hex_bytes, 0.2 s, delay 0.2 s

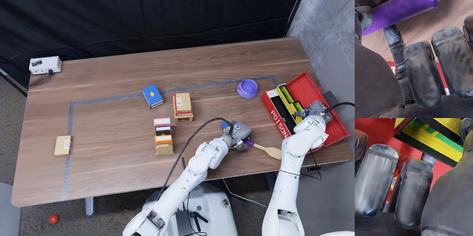R 542 939 481, -7 97 24, -95 1 -31, 27, tips -52 -147 238, -49 -185 239, -25 -147 137, -3 -149 134, 15 -155 126. L 317 1024 374, 31 95 -3, 26 -6 96, 13, tips -66 156 224, -70 181 226, -35 153 129, -16 156 127, 5 164 120. Camera 1038, 0 90 44, 100 0 0

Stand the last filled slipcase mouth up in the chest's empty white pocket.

811804845800800800FFF800800800800800800800800800800800800800800800800800800800800800FFF800800800800800800800800800800800800800800800
